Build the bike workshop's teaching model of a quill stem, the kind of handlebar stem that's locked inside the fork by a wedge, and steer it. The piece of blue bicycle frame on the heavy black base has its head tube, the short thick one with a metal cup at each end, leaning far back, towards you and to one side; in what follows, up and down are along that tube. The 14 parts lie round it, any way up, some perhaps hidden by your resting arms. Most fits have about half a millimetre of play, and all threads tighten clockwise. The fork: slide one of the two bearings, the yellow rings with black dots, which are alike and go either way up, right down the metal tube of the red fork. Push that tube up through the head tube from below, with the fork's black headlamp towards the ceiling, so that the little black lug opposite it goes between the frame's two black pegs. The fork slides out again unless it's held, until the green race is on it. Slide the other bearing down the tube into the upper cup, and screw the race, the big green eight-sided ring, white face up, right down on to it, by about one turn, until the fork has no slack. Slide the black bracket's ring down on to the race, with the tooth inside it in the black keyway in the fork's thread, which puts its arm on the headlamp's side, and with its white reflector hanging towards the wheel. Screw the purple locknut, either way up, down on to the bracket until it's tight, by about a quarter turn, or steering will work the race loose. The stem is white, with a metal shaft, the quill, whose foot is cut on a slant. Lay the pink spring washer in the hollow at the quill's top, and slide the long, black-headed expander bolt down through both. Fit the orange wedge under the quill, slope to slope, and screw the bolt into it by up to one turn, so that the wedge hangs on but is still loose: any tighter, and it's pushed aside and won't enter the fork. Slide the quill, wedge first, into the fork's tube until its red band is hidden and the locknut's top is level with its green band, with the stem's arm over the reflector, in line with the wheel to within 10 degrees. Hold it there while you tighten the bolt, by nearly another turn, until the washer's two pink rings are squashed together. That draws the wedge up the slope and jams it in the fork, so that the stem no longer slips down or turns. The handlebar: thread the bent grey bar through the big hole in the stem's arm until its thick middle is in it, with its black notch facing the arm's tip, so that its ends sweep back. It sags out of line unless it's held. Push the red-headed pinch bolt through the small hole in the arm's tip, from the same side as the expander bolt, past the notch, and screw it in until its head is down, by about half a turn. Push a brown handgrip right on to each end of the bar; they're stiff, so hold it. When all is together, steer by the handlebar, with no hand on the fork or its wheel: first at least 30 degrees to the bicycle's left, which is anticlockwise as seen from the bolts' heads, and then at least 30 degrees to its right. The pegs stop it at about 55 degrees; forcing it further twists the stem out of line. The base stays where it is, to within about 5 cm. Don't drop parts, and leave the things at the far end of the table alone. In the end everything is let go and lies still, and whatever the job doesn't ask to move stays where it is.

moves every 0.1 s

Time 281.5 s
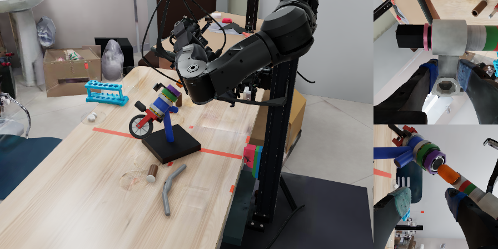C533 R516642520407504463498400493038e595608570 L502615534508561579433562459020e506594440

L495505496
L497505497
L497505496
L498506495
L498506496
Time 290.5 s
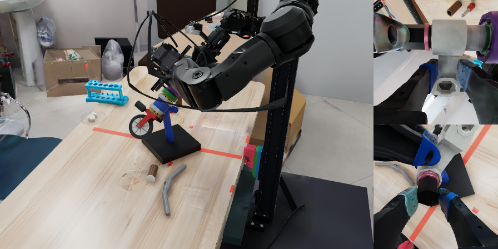C533 R499627526434563458474533591021e580615566 L489628525509561578433562459020e509596435

R499498501465535479490
R499498501466535479490
R499498501466535479490
R500498501480521488490e497522454
R499498502491509497490
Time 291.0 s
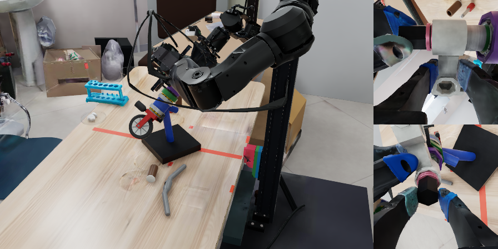C533 R499629527434564460531571564021e579625549 L489628525508562578433562459020e509596435

R500499502
R500498502
R499498502
R499498502
R500499502
R500499502
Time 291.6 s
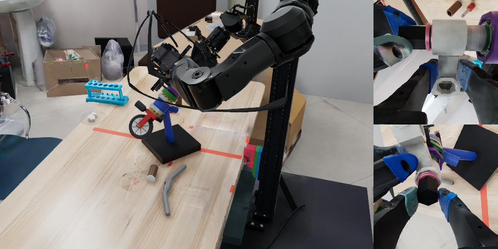C533 R499629527434564460531572563021e579625549 L489628525508562578433562459020e509596435

hold
hold
R500499501500500500514
R500499500500500500512
R500500500501500500510
R500501498
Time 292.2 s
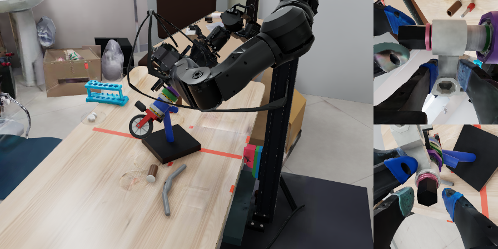C533 R499628528433563461532572562031e580625550 L489628525508562578433562459020e509596435

R500501498
R501501498
R501501498514485509500
R500501499529471518500
R500501500535466521500
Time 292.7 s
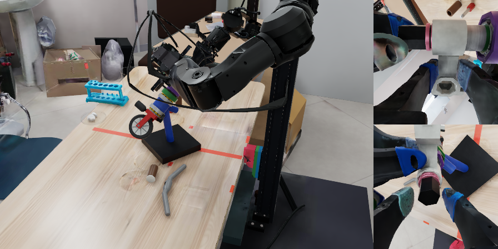C533 R498627527433562459500555583032e580622555 L489628525508562578433562459020e509596435

R500501501536466521500
R501501501535466521500
R501501500535465521500
R500501500535466521500
R500501500535466522500
